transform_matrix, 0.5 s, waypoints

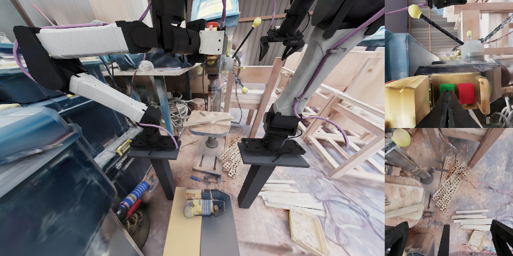R 281 -271 334, 45 3 -89, 1 -100 -2, 90. L 165 5 391, 82 -56 -7, -5 5 -100, 0. Camera -324 14 376, 81 12 -58, 11 -99 -6
right matrix: 0.891 0.011 0.454 0.281 0.000 -1.000 0.026 -0.271 0.454 -0.023 -0.891 0.334; gripper: 0.090
left matrix: -0.563 -0.049 0.825 0.165 -0.826 0.047 -0.561 0.005 -0.011 -0.998 -0.066 0.391; gripper: 0.000

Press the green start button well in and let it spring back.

left matrix: -0.549 -0.047 0.835 0.166 -0.836 0.034 -0.548 0.005 -0.002 -0.998 -0.058 0.391
